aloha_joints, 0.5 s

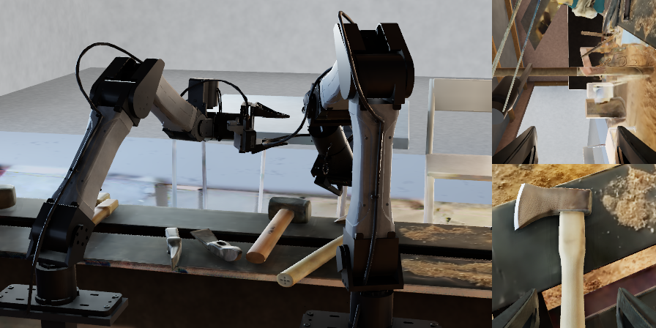R joints 19 92 60 -27 25 32, 386 -193 109, 58 -25 -78, -36 -93 4, 55. L joints -13 135 99 28 70 96, 518 -33 197, 11 -99 -4, -2 4 -100, 54. Camera -1057 -278 532, 95 19 -25, 20 -98 0
[-0.226, 2.350, 1.728, 0.494, 1.230, 1.674, 0.55, 0.329, 1.600, 1.041, -0.474, 0.441, 0.562, 0.56]

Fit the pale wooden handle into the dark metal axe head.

done
